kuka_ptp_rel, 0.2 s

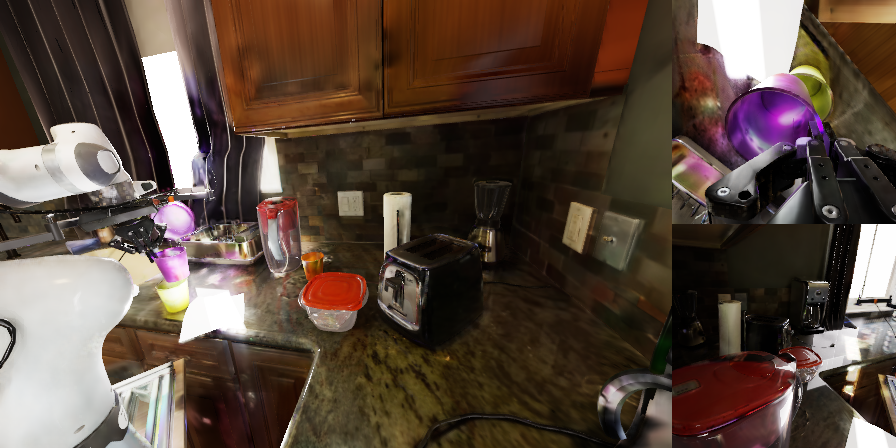R joints 68 -35 13 -159 -3 134 -10, 88 374 180, 16 12 -98, -99 0 -16, 6. Camera 222 -421 426, 48 83 -29, 85 -52 -7

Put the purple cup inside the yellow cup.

PTP_REL {A1 0.05, A2 0.23, A3 -0.27, A4 0.10, A5 0.10, A6 -0.07, A7 -0.49}
GRIP(0.0)
